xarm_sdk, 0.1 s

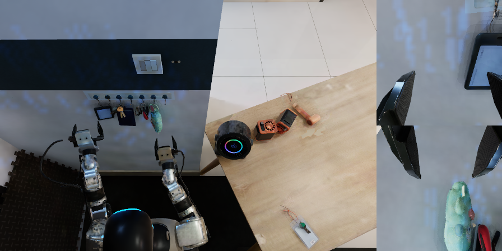R 377 -78 155, 100 3 3, -3 100 -2, 58. L 447 216 228, 100 9 5, 9 -99 -12, 80. Camera -56 -124 1121, 45 -5 -89, -13 -99 -1
right.set_servo_cartesian([377.1, -77.7, 155.2, -28.6, 88.0, -27.1])
right.set_gripper_position(623)
left.set_servo_cartesian([446.5, 216.0, 227.8, -66.6, -82.7, -108.3])
left.set_gripper_position(850)

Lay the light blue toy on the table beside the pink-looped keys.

right.set_servo_cartesian([376.8, -59.9, 167.1, -7.9, 86.2, -3.9])
right.set_gripper_position(636)
left.set_servo_cartesian([446.5, 215.9, 227.8, -65.9, -82.8, -109.0])
